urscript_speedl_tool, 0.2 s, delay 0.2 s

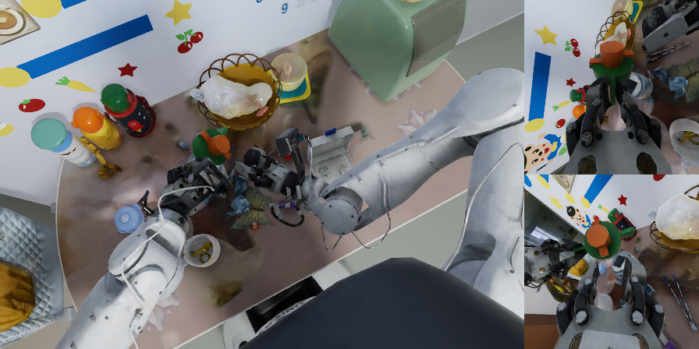R -45 694 216, -87 12 47, 42 67 62, 43. L -140 660 193, 20 50 84, 57 64 -52, 9. Camera 914, 0 97 26, 100 0 0

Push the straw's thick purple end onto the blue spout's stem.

speedl(in_tool([-0.036, 0.047, -0.032, -0.36, -0.18, 0.61]), a=5) # right
rq_move(166) # right
speedl(in_tool([0.000, 0.000, 0.000, 0.00, 0.00, 0.00]), a=5) # left
rq_move(255) # left
